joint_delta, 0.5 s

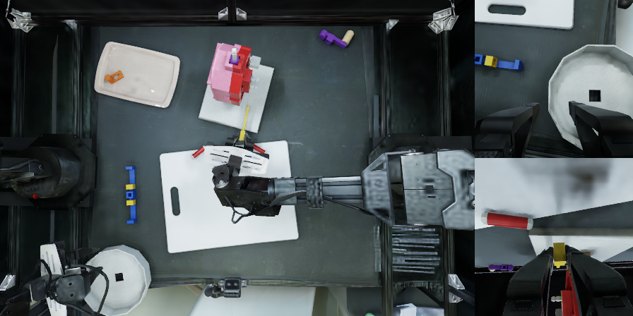R joints 3 34 -4 -35 76 -59, 91 -27 45, 56 -15 -81, 22 97 -3, 11. L joints -77 -12 48 29 56 -105, -216 333 83, 6 -40 -92, -99 -17 1, 36. Camera 15 -8 701, 3 -1 -100, 0 -100 1

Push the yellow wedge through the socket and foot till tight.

R500574367508549489489 L500500500500500500501
